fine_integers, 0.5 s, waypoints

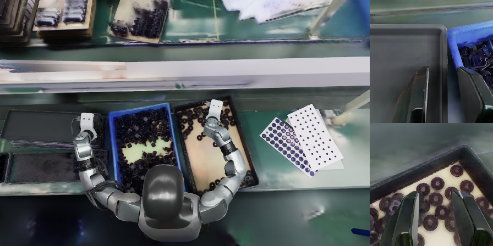R 436 -184 133, 78 -19 -59, -25 -97 -2, 27. L 365 356 122, 73 -4 -68, -6 -100 -1, 25. Camera 7 -47 1110, 35 0 -94, 0 -100 0
43555,-18427,13350,27008,-3568,13696,2746,36511,35621,12219,28707,-984,12426,2520

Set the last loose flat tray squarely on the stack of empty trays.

43540,-18363,13330,26924,-3589,13624,2812,28146,36685,14957,28608,-914,12471,2614
